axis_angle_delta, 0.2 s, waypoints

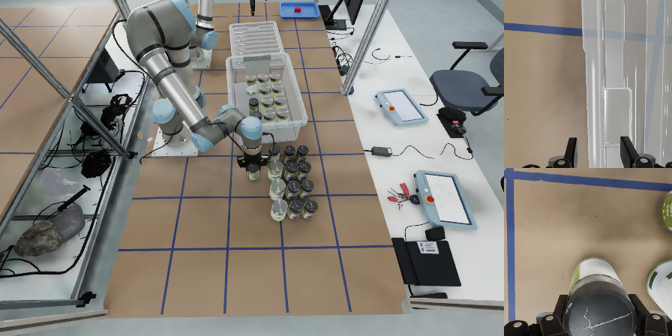R 422 -616 87, 0 0 -100, 100 6 0, 58. L 432 801 97, 0 -1 -100, 9 -100 1, 44. Camera 427 -1133 997, -1 50 -87, 100 -1 -2

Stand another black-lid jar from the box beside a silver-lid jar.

right position: 0.0 0.0 0.3; rotation: 0.44 -0.09 -0.89 0.4; gripper: 7.4
left position: 0.0 0.0 0.0; rotation: 0.96 0.22 0.18 0.6; gripper: 4.4
